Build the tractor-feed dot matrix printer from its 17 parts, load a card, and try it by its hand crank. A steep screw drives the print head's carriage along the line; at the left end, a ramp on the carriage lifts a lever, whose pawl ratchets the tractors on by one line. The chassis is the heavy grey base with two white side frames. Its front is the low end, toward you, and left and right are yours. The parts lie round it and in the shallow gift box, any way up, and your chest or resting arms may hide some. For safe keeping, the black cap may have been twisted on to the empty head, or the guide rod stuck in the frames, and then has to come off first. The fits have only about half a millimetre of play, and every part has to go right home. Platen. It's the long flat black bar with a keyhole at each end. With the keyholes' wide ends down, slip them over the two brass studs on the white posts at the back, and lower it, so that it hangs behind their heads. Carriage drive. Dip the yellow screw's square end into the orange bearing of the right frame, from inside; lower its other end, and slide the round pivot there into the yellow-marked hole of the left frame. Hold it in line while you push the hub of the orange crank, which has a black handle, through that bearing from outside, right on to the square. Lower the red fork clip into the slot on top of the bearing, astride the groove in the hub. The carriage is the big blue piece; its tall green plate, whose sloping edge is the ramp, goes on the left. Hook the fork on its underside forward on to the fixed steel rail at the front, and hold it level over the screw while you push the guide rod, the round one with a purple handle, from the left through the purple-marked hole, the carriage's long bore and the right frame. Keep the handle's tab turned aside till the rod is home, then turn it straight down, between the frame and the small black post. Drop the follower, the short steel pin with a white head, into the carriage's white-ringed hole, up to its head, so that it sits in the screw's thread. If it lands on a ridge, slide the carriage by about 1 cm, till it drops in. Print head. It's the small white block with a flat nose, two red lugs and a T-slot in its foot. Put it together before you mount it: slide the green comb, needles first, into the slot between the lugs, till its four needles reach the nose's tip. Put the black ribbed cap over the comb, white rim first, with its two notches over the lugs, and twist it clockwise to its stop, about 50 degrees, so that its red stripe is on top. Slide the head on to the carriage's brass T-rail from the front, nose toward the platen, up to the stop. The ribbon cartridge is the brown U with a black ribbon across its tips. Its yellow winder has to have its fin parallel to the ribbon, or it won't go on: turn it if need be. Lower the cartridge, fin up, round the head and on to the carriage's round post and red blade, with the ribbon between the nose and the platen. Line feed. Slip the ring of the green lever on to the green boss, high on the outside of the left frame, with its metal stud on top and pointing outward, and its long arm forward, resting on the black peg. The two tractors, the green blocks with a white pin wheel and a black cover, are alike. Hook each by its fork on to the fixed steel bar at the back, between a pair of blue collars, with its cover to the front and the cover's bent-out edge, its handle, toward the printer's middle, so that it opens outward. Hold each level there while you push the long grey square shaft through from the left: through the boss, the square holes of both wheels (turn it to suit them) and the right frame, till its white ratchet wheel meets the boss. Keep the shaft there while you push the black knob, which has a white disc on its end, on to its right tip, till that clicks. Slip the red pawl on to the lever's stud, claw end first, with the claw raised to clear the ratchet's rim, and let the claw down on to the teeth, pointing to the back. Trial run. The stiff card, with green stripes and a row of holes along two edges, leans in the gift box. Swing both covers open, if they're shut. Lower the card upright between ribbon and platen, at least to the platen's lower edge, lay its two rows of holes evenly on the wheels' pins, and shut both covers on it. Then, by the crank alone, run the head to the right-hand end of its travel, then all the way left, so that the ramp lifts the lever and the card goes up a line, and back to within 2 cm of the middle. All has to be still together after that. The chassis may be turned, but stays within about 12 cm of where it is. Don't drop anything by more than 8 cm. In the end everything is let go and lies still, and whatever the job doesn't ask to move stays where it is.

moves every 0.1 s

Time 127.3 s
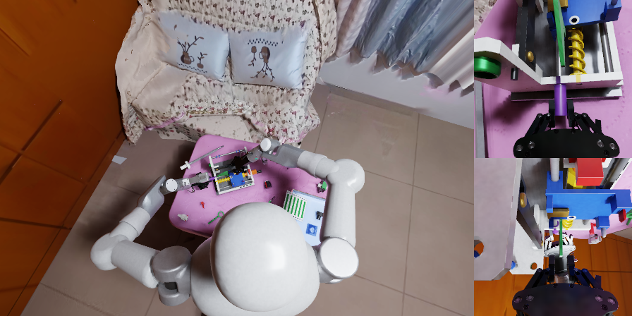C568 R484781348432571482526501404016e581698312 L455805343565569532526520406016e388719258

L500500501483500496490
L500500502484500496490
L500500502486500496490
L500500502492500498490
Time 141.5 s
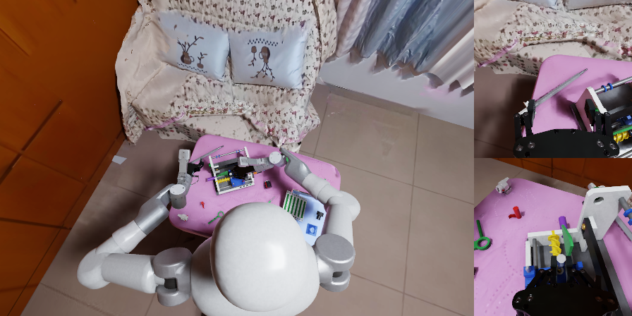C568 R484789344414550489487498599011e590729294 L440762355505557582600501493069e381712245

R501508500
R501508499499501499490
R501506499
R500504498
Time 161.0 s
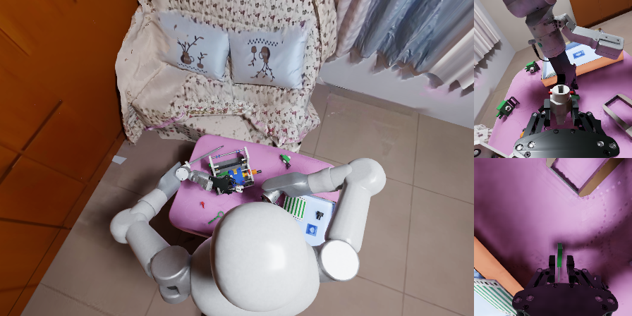C568 R531806309500600501430499571016e593690309 L494770322596515476472542413028e400721277

R500514499e505520496
R499512498500502500500
R499510499
R498508500
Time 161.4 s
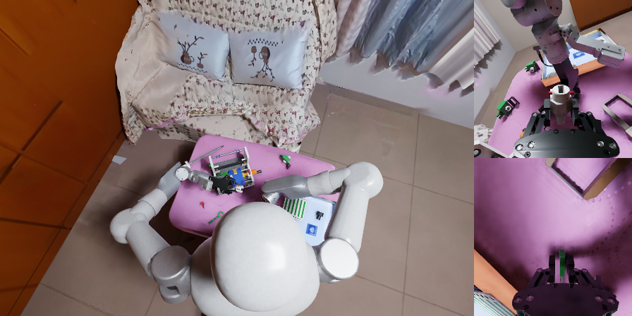C568 R532811309500600501431500572016e593695308 L494770322596515476472542413028e400721277

R498506501
R498506500
R498507500e502510497
R499508500e503511497
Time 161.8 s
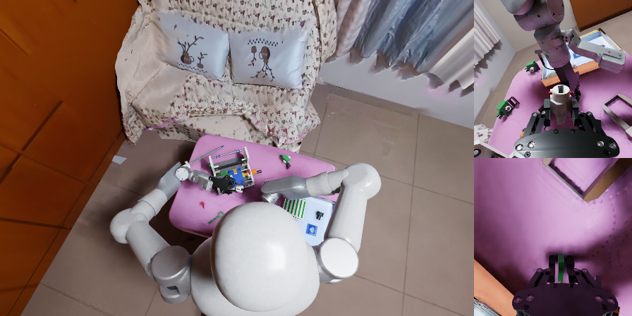C568 R532813309500600502431499572016e593698308 L494770322596515476472542413028e400721277

R499505499
hold
hold
R498499500500500501484
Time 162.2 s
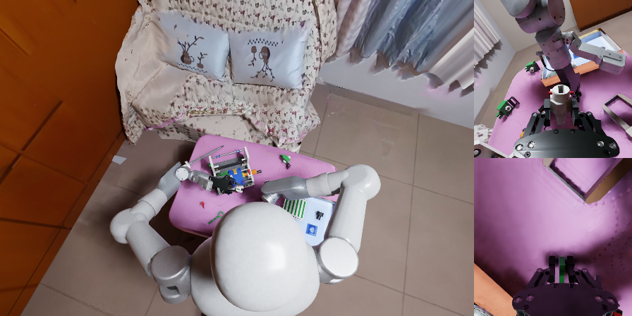C568 R532814309500600501431499572016e593699307 L494770322596515476472542413028e400721277

R499499500500500501484
R500500500500500500493
R499500500500500500495
R499500500500500500495
R499500500500500500494
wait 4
R500491500
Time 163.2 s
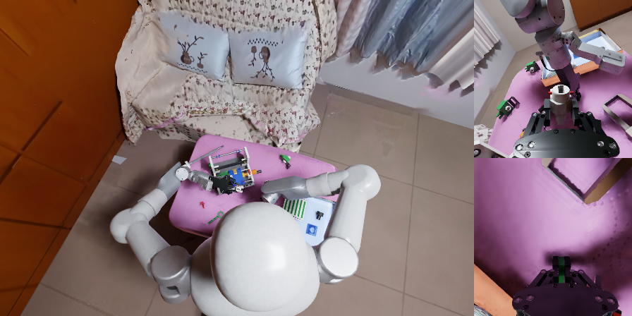C568 R531814309500600501431499572007e594698307 L494770322596515477472542413028e400721277

R500483500
R495475501500501504494
R491473501500502508494
R485477501500502513494
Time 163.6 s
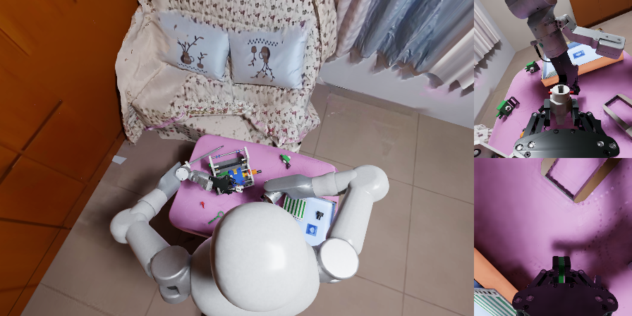C568 R528805309492600500432494573007e599695305 L494770322596515477472542413028e400721277

R480482501499503516494
R479485499498504517494
R479485498499504518494
R479485497499504518494
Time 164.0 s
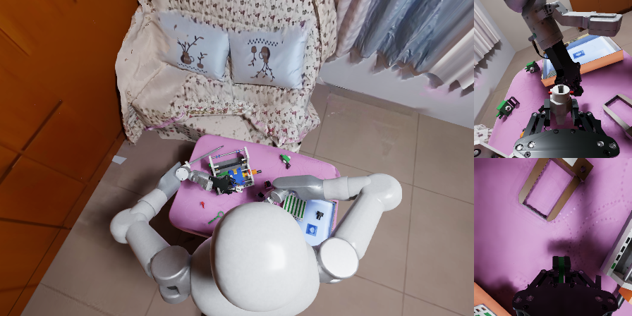C568 R519798309468595500439479577007e608696298 L494770322596515477472542413028e400721277

R480484496498505518494
R480483496498505518494e522509478
R481483496498504518494e520510478
R482482495499504519494
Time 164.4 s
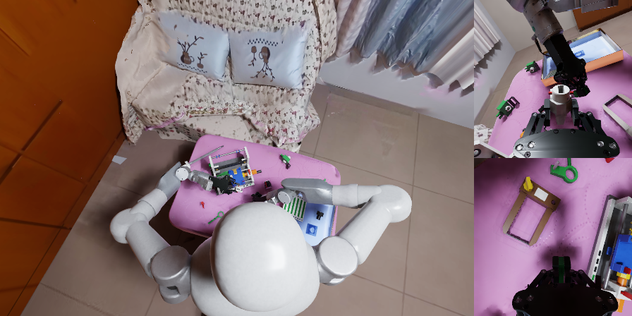C568 R511791307444583501451466580007e616699290 L494770322596515477472542413028e400721277

R483481495499505518494
R484479494498505518494
R483478494498504518494
R485477494498504518494
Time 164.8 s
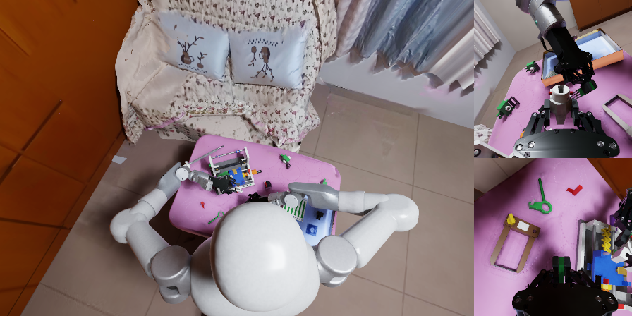C568 R504784306426568504465457583007e620700285 L494770322596515477472542413028e400721277

R486476494498504518494
R487475494498505517494
R487474494498505517494
R488471494498504518494
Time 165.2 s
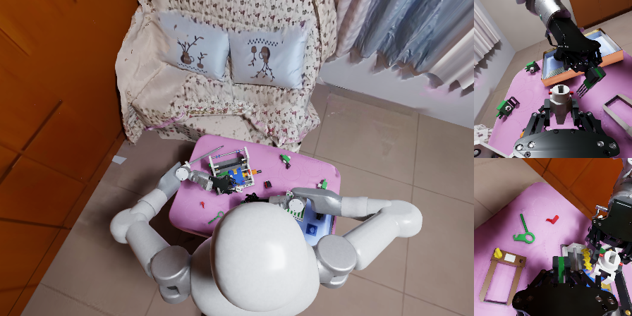C568 R497771304410544509485451586007e623702280 L494770322596515477472542413028e400721277

R490471494498504518494
R492470495497504518494
R492469495497504518494
R494469498498505518494
